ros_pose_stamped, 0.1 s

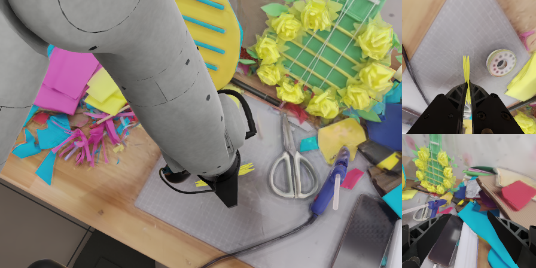R 358 -303 163, 77 21 -60, 28 -96 2, 82. L 322 36 37, 13 -14 -98, 71 70 -1, 6. Camera 114 -21 811, 31 16 -94, 45 -89 0
right_pose: {position: {x: 0.3581, y: -0.3029, z: 0.1630}, orientation: {x: -0.886, y: -0.128, z: -0.443, w: 0.054}}
right_gripper: {position: 0.0822}
left_pose: {position: {x: 0.3221, y: 0.0361, z: 0.0367}, orientation: {x: 0.383, y: 0.919, z: -0.041, w: 0.088}}
left_gripper: {position: 0.0056}

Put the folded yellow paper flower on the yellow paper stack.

left_pose: {position: {x: 0.3271, y: 0.0352, z: 0.0446}, orientation: {x: 0.381, y: 0.919, z: -0.040, w: 0.094}}
left_gripper: {position: 0.0027}
